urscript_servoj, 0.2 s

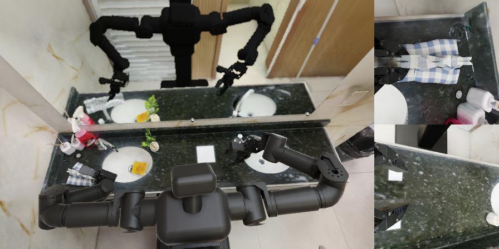R joints 0 -103 19 -132 -41 16 44, 307 -231 125, -1 49 -87, 100 3 1, 67. L joints -2 99 -56 -130 134 -50 56, 257 583 29, 20 60 -78, 95 -31 0, 18. Camera -95 13 1272, 49 -1 -87, -5 -100 -1
servoj([0.0058, -1.7968, 0.3397, -2.3104, -0.7117, 0.2827, 0.7758]) # right
rq_move(97) # right
servoj([-0.0294, 1.7342, -0.9859, -2.2673, 2.3456, -0.8735, 0.9726]) # left
rq_move(213) # left

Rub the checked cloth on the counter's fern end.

rq_move(94) # right
servoj([-0.0038, 1.8212, -1.0202, -2.4183, 2.2374, -0.9689, 1.0230]) # left
rq_move(255) # left
